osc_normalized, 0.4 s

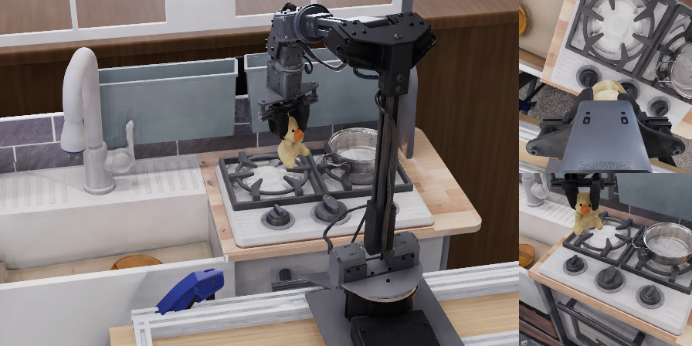R 277 54 138, 3 1 -100, 44 -90 0, 25. Camera -904 301 830, 83 -14 -54, -17 -99 0

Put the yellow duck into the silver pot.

[0.150, -0.253, 0.041, 0.007, -0.023, 0.011, 1.00]
